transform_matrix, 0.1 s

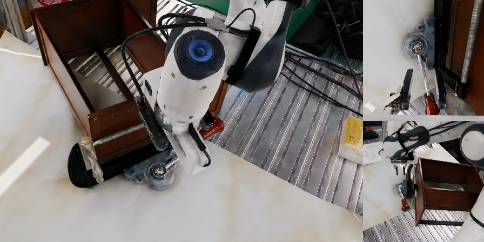R 515 35 163, -14 -14 -98, -49 -85 19, 30. Camera 886 203 776, -57 -22 -79, -49 86 11
matrix: 0.861 -0.489 -0.137 0.515 -0.506 -0.851 -0.141 0.035 -0.048 0.191 -0.980 0.163; gripper: 0.030

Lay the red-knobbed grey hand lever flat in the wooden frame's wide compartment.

matrix: 0.963 -0.223 -0.154 0.481 -0.254 -0.941 -0.225 0.052 -0.094 0.256 -0.962 0.128
